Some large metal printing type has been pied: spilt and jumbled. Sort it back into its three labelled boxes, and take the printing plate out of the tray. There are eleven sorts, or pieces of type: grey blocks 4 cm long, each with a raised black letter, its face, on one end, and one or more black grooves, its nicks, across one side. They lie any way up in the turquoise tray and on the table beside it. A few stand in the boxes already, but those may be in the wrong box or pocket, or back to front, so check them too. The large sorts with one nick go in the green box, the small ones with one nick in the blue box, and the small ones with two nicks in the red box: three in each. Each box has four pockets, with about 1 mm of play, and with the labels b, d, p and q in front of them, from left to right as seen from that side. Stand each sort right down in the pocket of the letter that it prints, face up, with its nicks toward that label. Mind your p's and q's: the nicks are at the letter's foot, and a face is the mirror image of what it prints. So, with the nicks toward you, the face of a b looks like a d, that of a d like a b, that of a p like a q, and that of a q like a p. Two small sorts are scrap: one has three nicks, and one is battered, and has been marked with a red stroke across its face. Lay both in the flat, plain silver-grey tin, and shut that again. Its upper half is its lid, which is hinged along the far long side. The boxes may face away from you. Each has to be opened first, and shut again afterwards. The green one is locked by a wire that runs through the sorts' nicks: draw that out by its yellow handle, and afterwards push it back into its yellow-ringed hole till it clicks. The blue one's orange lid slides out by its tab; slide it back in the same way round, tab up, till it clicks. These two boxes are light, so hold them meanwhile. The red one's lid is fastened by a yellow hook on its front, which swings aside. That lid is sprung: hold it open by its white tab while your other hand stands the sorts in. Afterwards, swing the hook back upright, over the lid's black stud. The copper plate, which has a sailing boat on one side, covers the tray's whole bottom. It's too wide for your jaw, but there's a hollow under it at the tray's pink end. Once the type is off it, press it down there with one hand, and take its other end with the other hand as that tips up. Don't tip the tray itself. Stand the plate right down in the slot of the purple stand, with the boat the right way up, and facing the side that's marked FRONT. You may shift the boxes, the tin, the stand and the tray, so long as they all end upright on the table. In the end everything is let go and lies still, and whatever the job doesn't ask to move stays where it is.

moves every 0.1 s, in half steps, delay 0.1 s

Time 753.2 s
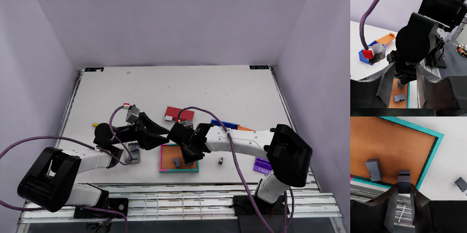C555 R509706338491594533596499529020 L489661343598482508503474403039

R504502497498502500490 L505508493
R507504493496502499490 L503506495
R489480498494508511490 L502506498
R470458502493514526490 L500506500
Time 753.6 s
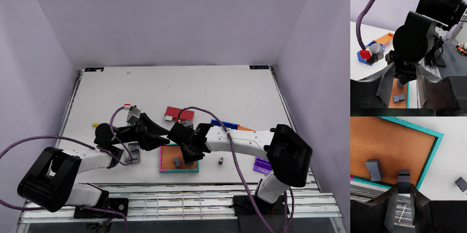C555 R509706338491594533596499529020 L490661342598483506502475403039

R462432501487528558490 L500506500
R453408499482540585490 L500504500
R453376509480548614490
R450356514480550628490
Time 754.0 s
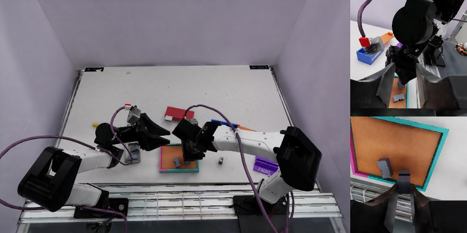C555 R507701338476592530597521515020 L490662342598483506502474403039

R444346517478542637490
R442338515479534641490
R447330512481520642490
R455318509487510643490
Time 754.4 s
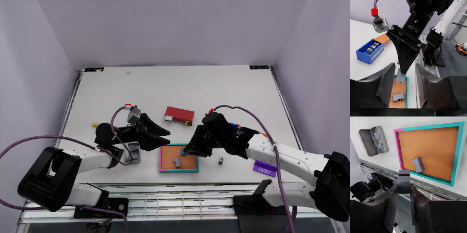C555 R505687340437569535570570485020 L490662342598484506502473404039

R463336507491498630490
R472356503492490616490
R478380502499484590490
R484400499503484567490
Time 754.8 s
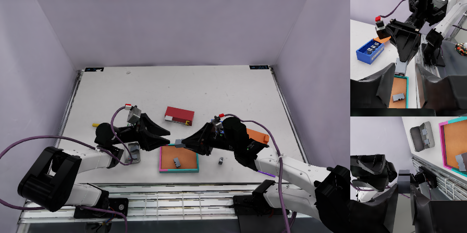C555 R502676343413533537523593470020 L490662342598484506502473404039

R487410496511486547490
R493422493514488532490
R497438494514490522490
R499456496513492514490
